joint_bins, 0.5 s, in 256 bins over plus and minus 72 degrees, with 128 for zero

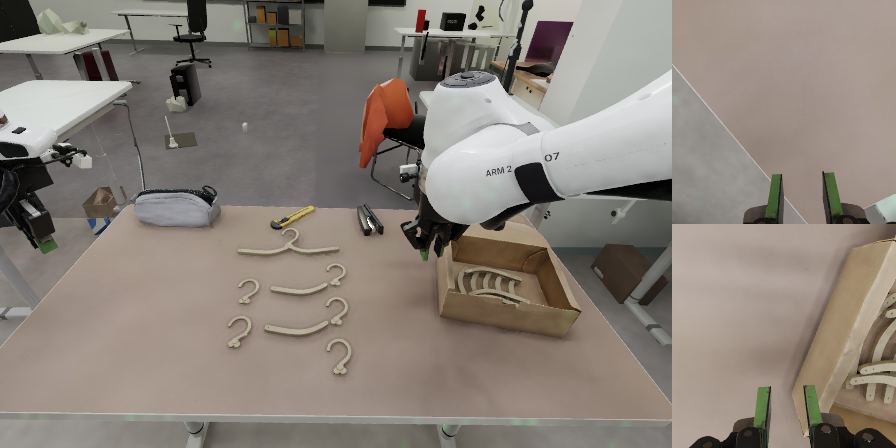R joints 26 -13 3 -139 -10 130 26, 426 -203 133, 13 -9 -99, 20 -97 12, 21. L joints -25 -37 34 -144 22 111 29, 374 506 182, 0 0 -100, -51 -86 0, 29. Camera -75 4 577, 80 -2 -60, 0 -100 3

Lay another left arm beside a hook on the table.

133 121 111 120 123 139 47 67 128 128 128 128 128 128 128 90
